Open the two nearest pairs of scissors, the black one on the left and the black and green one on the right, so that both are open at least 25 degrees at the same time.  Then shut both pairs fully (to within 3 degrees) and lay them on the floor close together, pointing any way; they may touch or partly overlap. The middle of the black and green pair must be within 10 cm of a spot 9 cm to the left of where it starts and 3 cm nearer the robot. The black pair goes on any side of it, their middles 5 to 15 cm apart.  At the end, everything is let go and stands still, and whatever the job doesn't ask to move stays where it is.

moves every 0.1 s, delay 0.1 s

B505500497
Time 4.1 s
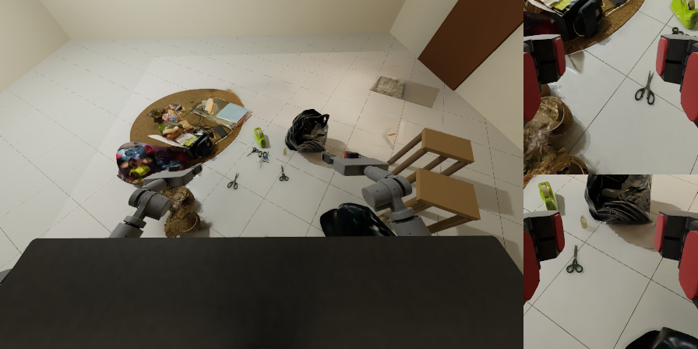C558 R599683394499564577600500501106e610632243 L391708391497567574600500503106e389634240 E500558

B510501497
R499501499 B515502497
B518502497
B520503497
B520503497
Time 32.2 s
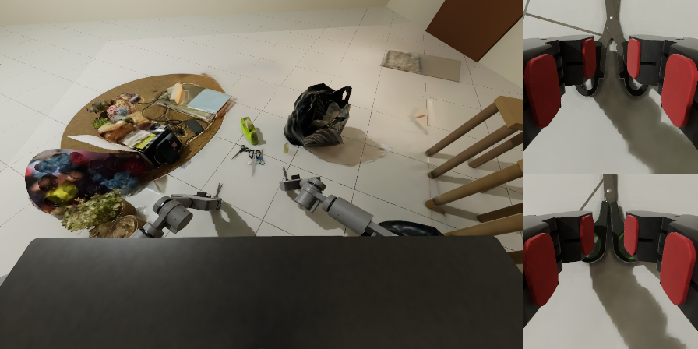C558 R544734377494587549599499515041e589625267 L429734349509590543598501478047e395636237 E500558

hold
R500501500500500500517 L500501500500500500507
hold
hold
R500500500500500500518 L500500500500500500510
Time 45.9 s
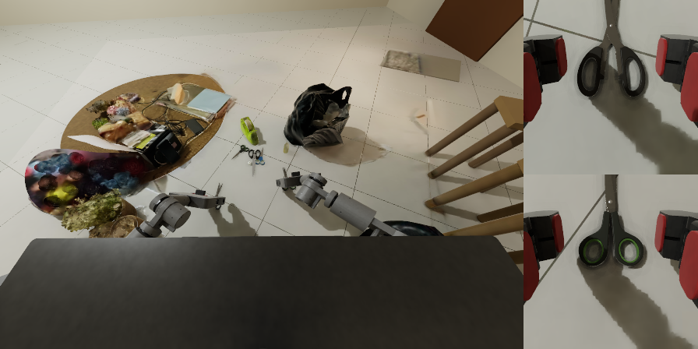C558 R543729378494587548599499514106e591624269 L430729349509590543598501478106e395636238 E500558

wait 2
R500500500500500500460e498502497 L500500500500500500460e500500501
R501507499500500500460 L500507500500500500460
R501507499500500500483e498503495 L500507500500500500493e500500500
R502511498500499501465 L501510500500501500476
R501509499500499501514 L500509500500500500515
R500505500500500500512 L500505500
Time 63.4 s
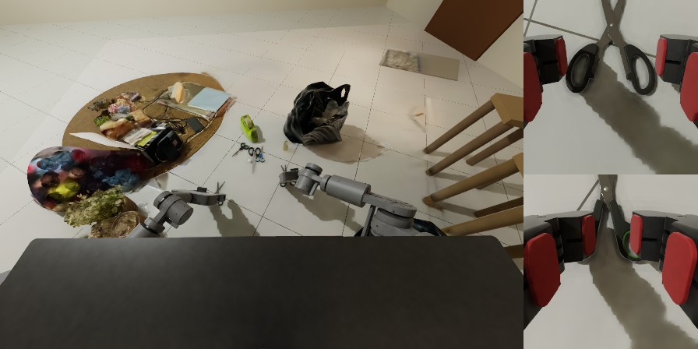C558 R543735385495590542599499513050e588610287 L429731357509589545598502478106e394635242 E500558

R500500499500499500510
R500500499500500500505
R501499500500500500518
Re506497505
R500499499500500500511e505496505
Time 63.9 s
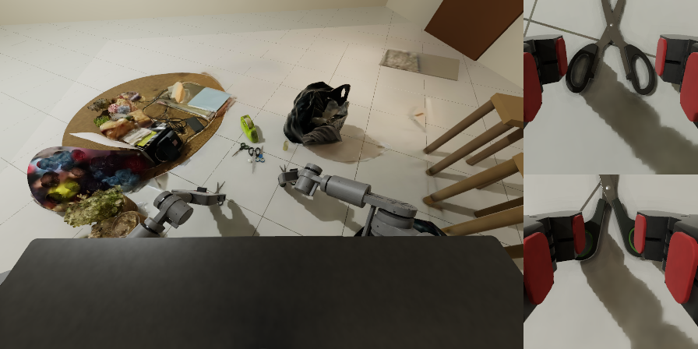C558 R542735385495590542599499514067e588610287 L429731357509589545598502478106e394635242 E500558

R501499499500500500511
hold
R500500500500500500516
R500498499
R500495499500500500516
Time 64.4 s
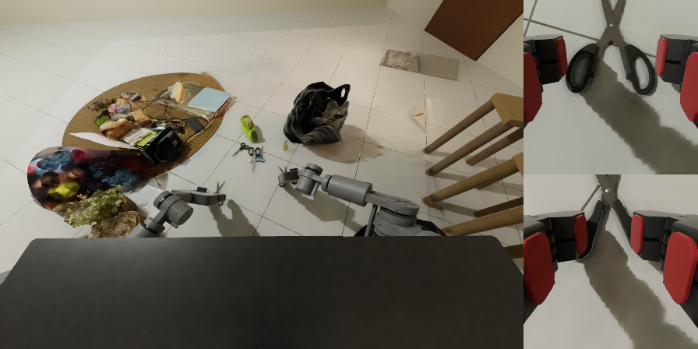C558 R542735384495591542599499514068e590609288 L429731357509589545598502478106e394635242 E500558

R500492500
R501492500500500500509
R501494500500500500540
R501495499500500500533
R500497499500500500513
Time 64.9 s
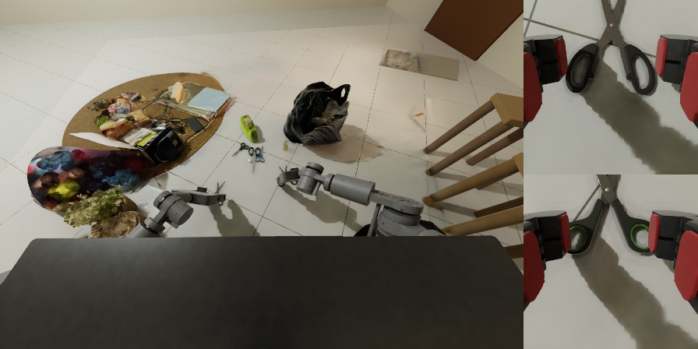C558 R542732383494591542599499515106e593609289 L429731357509589545598502478106e394635242 E500558

hold
hold
hold
hold
hold
hold
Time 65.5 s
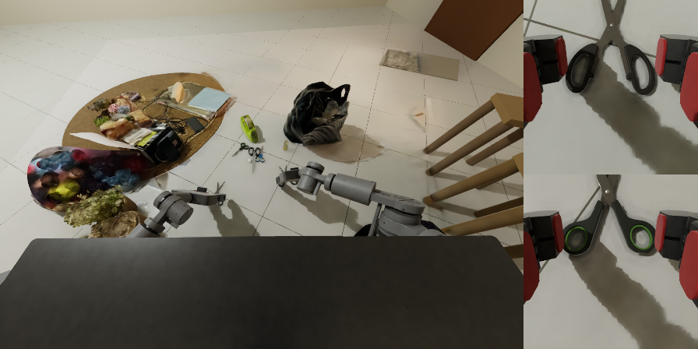C558 R542731383495591542599499515106e593609289 L429731357509589545598502478106e394635242 E500558

hold
R498502507 L500502504
R497503514 L501503508500502500500
R495503517500498500500 L502503510
R492502516 L502503511500502500500
R494503509 L501504506
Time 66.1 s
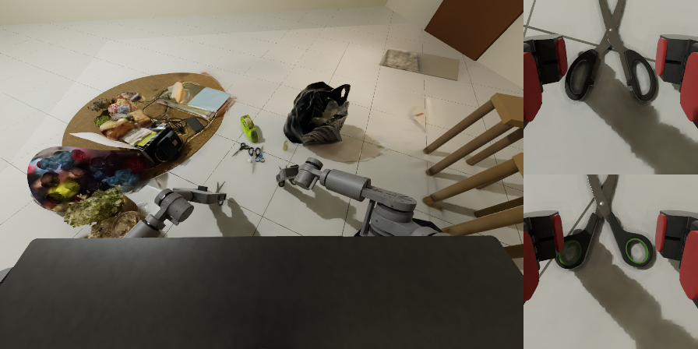C558 R543733390495591541599499515106e584606290 L429732360510589545597502476106e393635245 E500558

R495503502 L501504503
R498505500 L500505501
R499505500 L500505500
R498504499e493498499 L500505500
R498504499e498499500 L500504500
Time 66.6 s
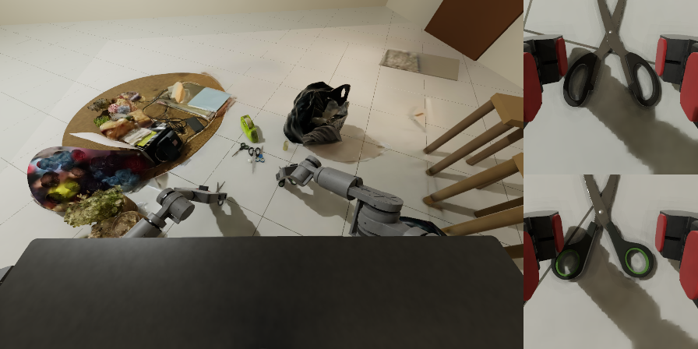C558 R542734391495591542599499515106e576603289 L429734360510589545597502475106e393635247 E500558

R499504500 L500503500
R499503501 L500503500
R500502500500500500488 L500503500500500500494
R500501500500500500488e506499504 L500501500500500500494
R500501498e514499507 L500500498
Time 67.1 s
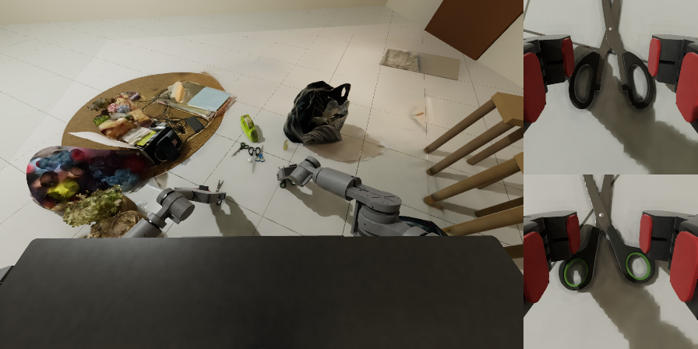C558 R541735391494591542599499516087e576603289 L429734361510589545597502475096e393635246 E500558

R501502495500500500485 L499500495500500500492
R505501494500500500484 L499501493500500500491
R505501494500500499508 L498501493500500500505
R504501495500500499481 L498502493500500500490
R503501495500500500505 L499502493
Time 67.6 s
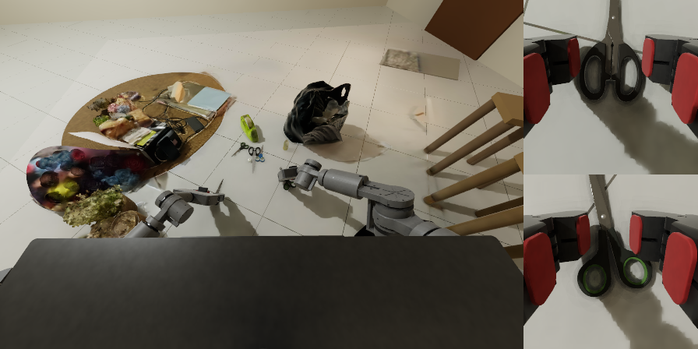C558 R541735388494591542599499516055e585604292 L429734358510589545597502475081e393635244 E500558

R500501497500499500507 L499501496
R502501500 L499501498
R501498499500500500540 L500499500500500500518
R500496499500500500520 L500497500500500500512
R500492500500500500536 L500494499500500500515
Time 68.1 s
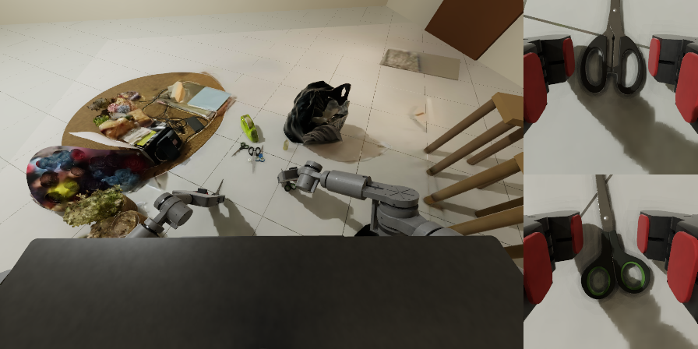C558 R541735386494591541599499517078e589604293 L428734357510589545597502475094e392635242 E500558

R501489500500500500527 L500491500500500500510
R502489501500500500507 L500490500
R501491501 L500491499
R501495501 L500495500
hold
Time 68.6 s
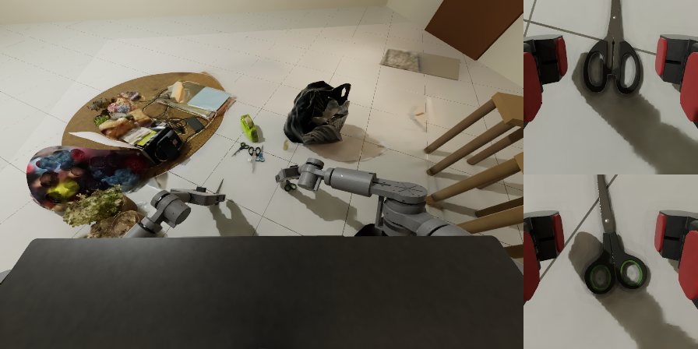C558 R541730386494591541599500516106e593603294 L428729357510589545597502476106e392635242 E500558

hold
hold
hold
R508500502501499499500 L493501501501501500500
R517499504501497498500 L485501503
R532499509502495496500 L472502505502502499500
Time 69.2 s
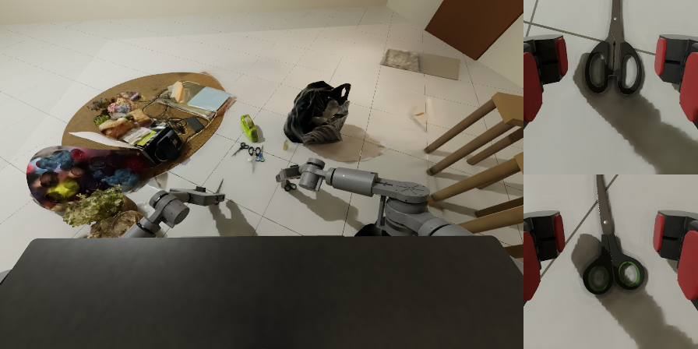C558 R543730386494591542598499518106e596602295 L426730357510588545597502475106e390635242 E500558

R542499511503493495500 L464502508504503499500
R548499513503492494500 L459502509504503499500
R547499513503492494500 L461502507503503499500
R527502508502495497500e516506494 L477504504
R508506502e502508494 L494506501
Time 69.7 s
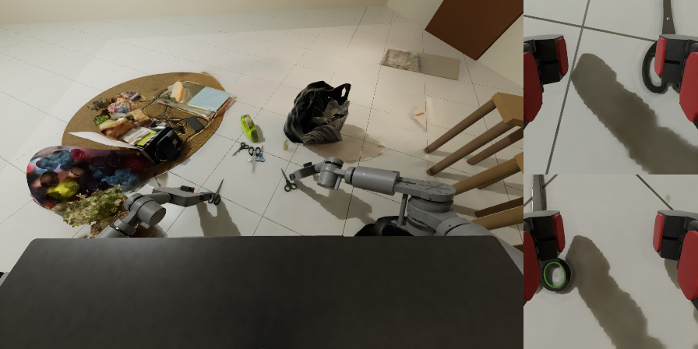C558 R564729393497589545595489528106e609602295 L408730361513586550595502470106e375631239 E500558

R500508499 L501507500
R498506499 L500506501
R500506499 L500505500
R500505500 L501504500
R498504499 L505502500
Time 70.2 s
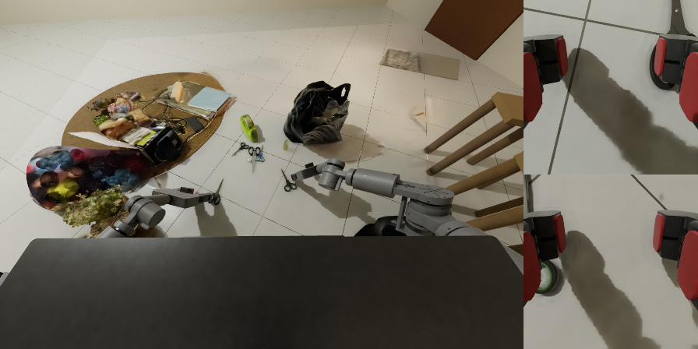C558 R566731393497589546595489529106e609604293 L408733360514586550595502470106e374631239 E500558

R493501498500498500500 L508501498500501500500
R489500496500496500500 L515501498500503500500
R486500495500495500500 L521500499500503500500
R481501494501493500500 L527500500500504500500
R480501493501492500500 L531500502500505500500
